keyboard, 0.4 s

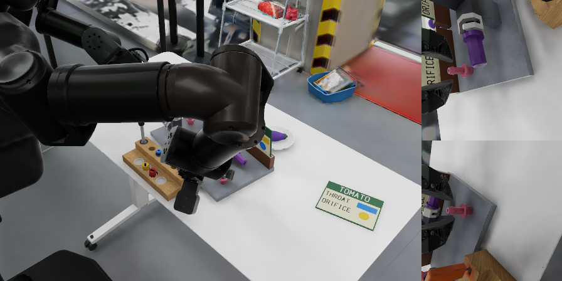R 31 811 841, 27 77 59, -91 0 41, 33. L -89 807 1135, 61 76 23, -36 0 93, 32. Camera 890, 0 64 77, 100 -1 0

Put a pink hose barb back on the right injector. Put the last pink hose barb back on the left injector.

R> d4 f14 w10 q1 x1 L> d12 f14 w5 e1 x1
